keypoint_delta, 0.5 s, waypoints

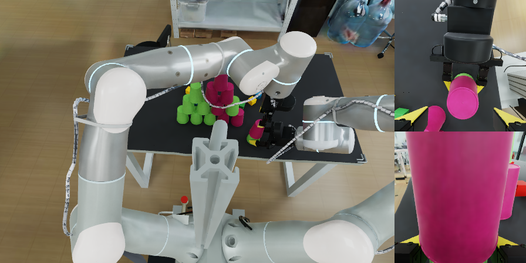R 253 937 523, -87 41 29, 32 0 95, 54. L 256 788 524, 1 100 -2, -23 -1 -97, 71. Camera 962, 0 86 51, 100 0 0

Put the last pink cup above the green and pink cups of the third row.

R500500500502500507497500493 L507546496498501497500500505
